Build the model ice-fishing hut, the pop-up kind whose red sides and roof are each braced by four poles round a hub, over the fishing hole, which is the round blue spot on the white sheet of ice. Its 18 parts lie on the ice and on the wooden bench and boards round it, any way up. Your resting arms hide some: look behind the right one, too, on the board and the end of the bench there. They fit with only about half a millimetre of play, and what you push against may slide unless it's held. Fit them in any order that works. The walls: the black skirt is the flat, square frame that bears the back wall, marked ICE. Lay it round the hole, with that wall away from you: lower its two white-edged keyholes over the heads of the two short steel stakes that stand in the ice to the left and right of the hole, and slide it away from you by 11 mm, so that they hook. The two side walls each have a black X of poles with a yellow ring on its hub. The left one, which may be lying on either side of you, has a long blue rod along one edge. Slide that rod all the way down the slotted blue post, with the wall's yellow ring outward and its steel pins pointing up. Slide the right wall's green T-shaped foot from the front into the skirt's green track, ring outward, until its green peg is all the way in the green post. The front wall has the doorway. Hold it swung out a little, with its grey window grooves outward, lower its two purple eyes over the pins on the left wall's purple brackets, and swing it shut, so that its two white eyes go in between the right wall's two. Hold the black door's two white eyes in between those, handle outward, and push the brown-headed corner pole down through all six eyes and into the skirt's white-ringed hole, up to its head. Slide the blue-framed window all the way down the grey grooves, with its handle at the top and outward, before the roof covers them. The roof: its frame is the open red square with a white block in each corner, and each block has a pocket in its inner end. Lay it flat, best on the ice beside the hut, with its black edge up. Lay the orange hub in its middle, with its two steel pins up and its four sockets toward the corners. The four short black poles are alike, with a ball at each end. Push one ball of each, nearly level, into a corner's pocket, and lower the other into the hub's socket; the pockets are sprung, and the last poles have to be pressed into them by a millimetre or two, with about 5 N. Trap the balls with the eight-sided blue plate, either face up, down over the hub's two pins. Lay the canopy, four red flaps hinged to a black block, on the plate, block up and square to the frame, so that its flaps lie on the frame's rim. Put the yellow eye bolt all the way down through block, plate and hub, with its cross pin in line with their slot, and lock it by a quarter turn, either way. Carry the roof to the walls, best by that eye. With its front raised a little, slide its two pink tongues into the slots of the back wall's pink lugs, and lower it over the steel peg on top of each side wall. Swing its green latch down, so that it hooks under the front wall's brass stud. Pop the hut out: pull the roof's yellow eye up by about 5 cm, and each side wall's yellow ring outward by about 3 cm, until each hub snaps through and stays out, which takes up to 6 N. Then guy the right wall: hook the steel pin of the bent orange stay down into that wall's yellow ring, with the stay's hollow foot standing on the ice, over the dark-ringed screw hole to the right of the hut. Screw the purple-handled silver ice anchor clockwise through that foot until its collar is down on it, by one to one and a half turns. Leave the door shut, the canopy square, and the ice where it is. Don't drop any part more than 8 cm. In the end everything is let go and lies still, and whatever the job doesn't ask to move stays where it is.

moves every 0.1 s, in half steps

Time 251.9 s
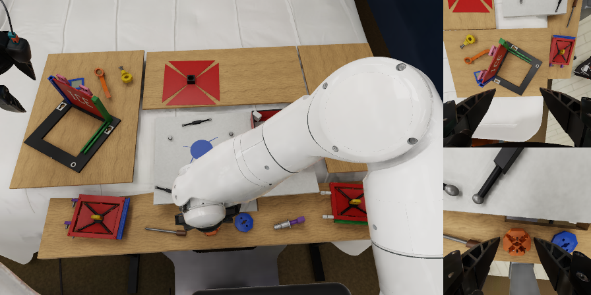C564 R494689286500600500599500516062e543565293 L394627344500600500506500400083e420553270

R500514500
R500510500
R502506500500500498460
R500502500500500498460
R502502500500500498460
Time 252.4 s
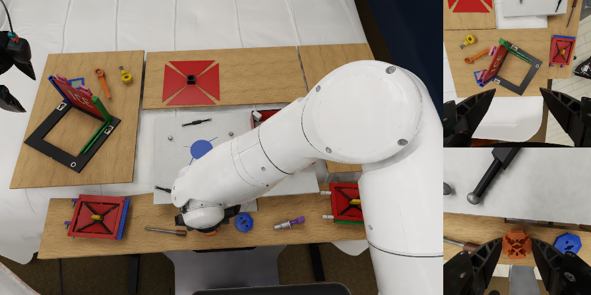C564 R493691286500600500599500516048e542566293 L394627344500600500506500400083e420553270

R502502500500500500460
R502502498500500500460
R502502498500500500460
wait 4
R502476500
R502450500
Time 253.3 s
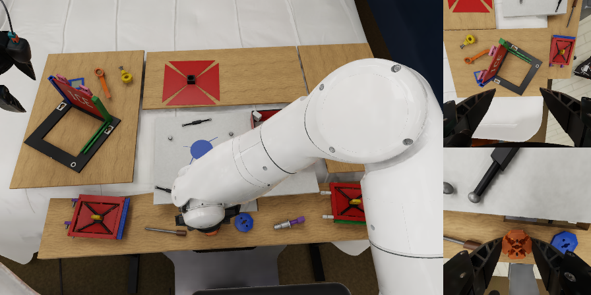C564 R494690285501600500599499516048e542565293 L394627344500600500506500400083e420553270

R508422510500510500490
R517408521500518500490
R528404539500530502490
R536404548502538502490
R545410556502544502490
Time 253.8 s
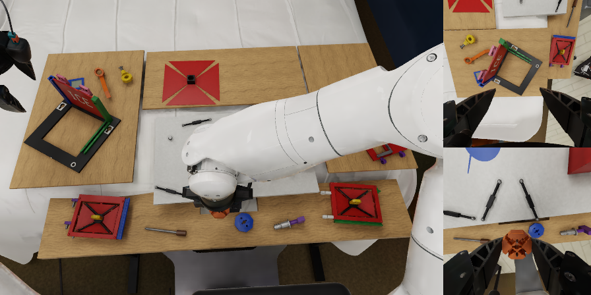C564 R501666293501600499600499492048e558552287 L394627344500600500506500400083e420553270

R549416562502548502490
R555428569502554500490
R557434571502556500490
R559448571502556500490
R559456573502556502490
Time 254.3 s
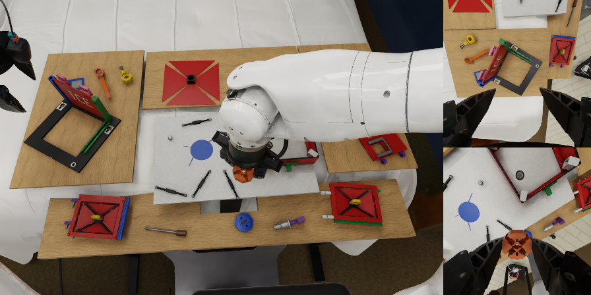C564 R514651308501600500587499451048e573546281 L394627344500600500506500400083e420553270

R559470569502556502490
R561480571502556500490
R561494569500556500490
R559504569500556502490
R561522567500556502490
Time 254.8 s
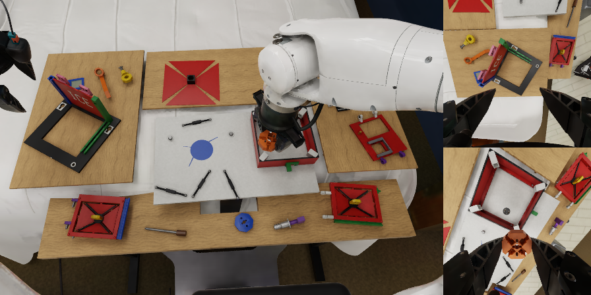C564 R530648328500600501548500412048e581549281 L394627344500600500506500400083e420553270

R561532567500556500490
R561552563498554500490
R557566563500554500490
R540576540498536500490
R521578519498518502490
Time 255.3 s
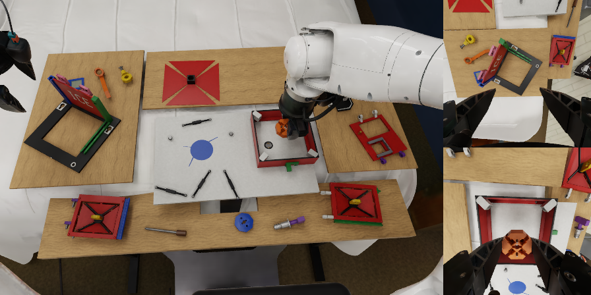C564 R543662342501600501509501400048e584558287 L394627344500600500506500400083e420553270

R508548504498506502490
R504518498
hold
hold
hold
R498516500
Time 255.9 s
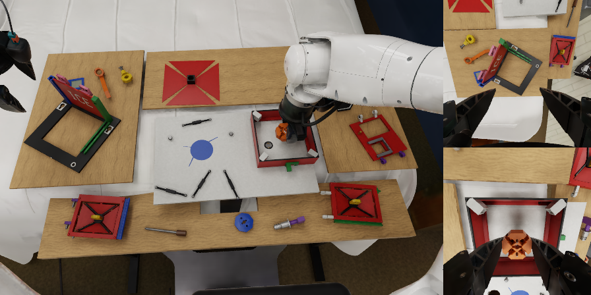C564 R544667343500600501508501400048e584561289 L394627344500600500506500400083e420553270

R498530500
R498530498
R498524498
R498520500
R498518500
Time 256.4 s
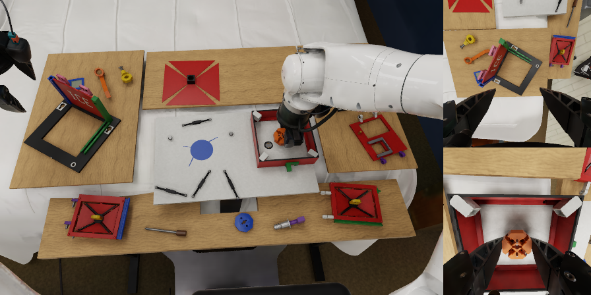C564 R544673342500600500507500400048e584564291 L394627344500600500506500400083e420553270

R498514500
R498512500
R500508500
R500508500
R500510500
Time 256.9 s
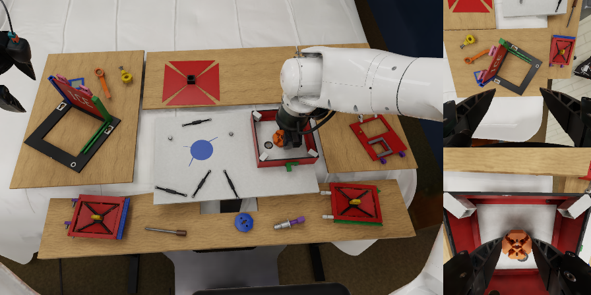C564 R543676342500600500508500400048e583566292 L394627344500600500506500400083e420553270

R500510500
R500506500
hold
hold
hold
R500502500500500502514
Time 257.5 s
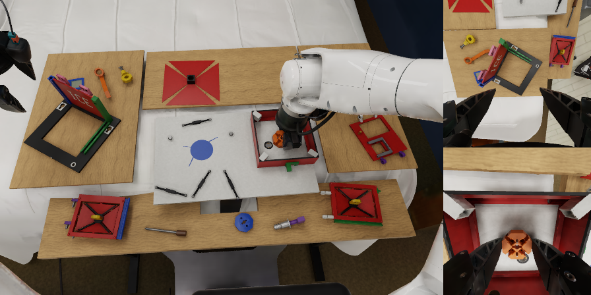C564 R543676343500600501508501400048e583566292 L394627344500600500506500400083e420553270

R500502500500500502511
R500502498498500500510
hold
hold
hold
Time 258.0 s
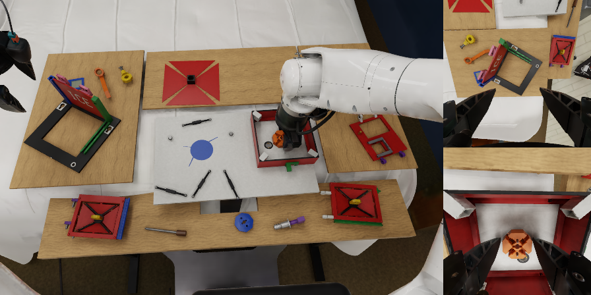C564 R543676343500600500508500400057e583566292 L394627344500600500506500400083e420553270

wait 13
R500484498
R500466498
R488438493500494502500
R475420487500486504500
R443428475498472508491
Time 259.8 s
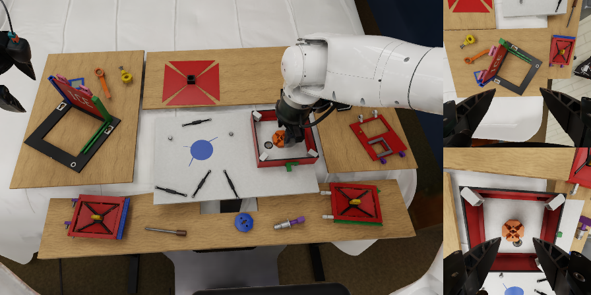C564 R540665340498600498515498401056e583561289 L394627344500600500506500400083e420553270

R420446462498460510491
R408464452495454512485
R408470452493454512490
R408478452494454510485
R404486449493454512490
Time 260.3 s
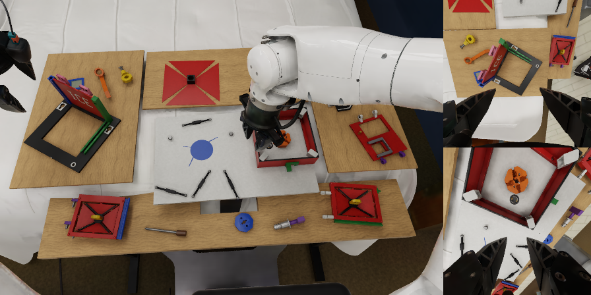C564 R517657328490599490553497415033e576558289 L394627344500600500506500400083e420553270

R404494449493454512487
R406500450493454512491
R406510450493454512495
R408518452494454510500
R430542457494466508500
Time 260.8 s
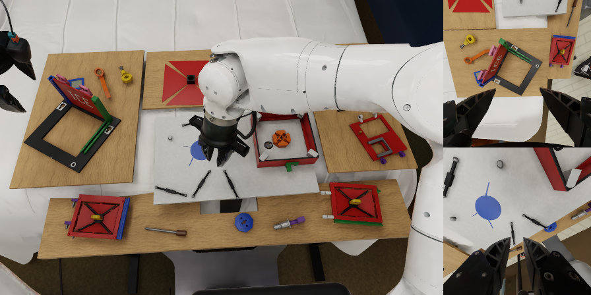C564 R494660316486597480583500444023e563562294 L394627344500600500506500400083e420553270

R448560463496478506500
R477540479498490502500
R494512492
hold
hold
R498516498
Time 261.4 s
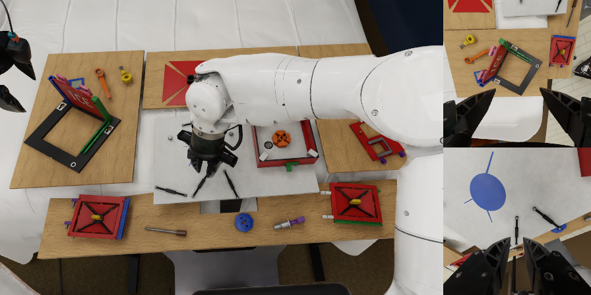C564 R489666313486597478586501449023e558566296 L394627344500600500506500400083e420553270

R496530494
R498532490
R498526492
R498522492
R498520494
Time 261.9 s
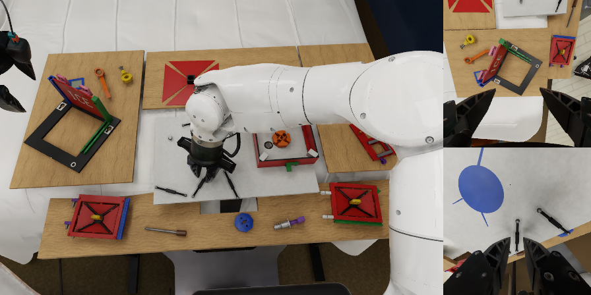C564 R489673311486597478586501449023e557569297 L394627344500600500506500400083e420553270

R498516494500502498500
R498512496
R498510496
R498512496
R498514496
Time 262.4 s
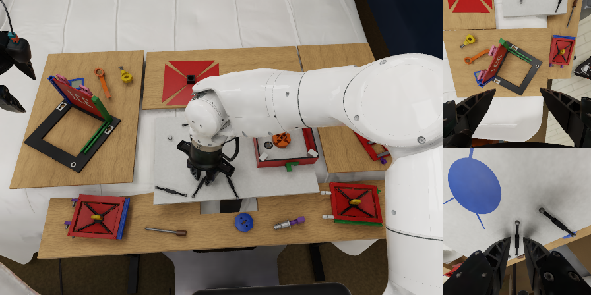C564 R488676310486597478586501449023e556571298 L394627344500600500506500400083e420553270

R498512496
R500506498500500500478
R500502500500500500478
R500502500500500500491
R500500498500500500494
